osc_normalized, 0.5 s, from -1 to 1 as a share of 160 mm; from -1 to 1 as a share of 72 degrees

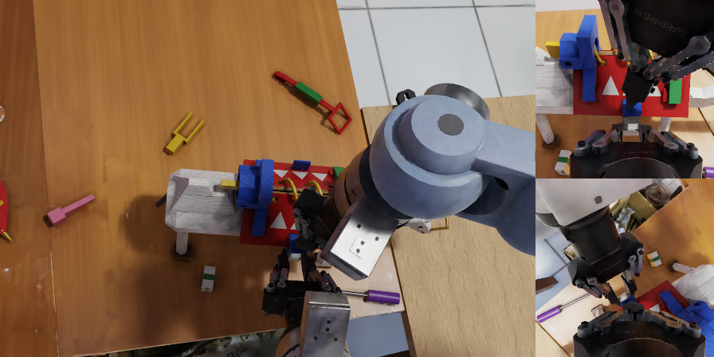R 469 59 155, 2 17 -99, 57 81 15, 0. L 470 57 101, 71 -8 -71, -9 -100 1, 22. Camera 294 213 872, 34 -16 -93, -6 -99 14

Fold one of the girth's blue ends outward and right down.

[0.012, 0.000, -0.086, 0.000, 0.000, 0.000, 1.00, -0.002, 0.002, 0.013, 0.001, 0.000, 0.001, 1.00]
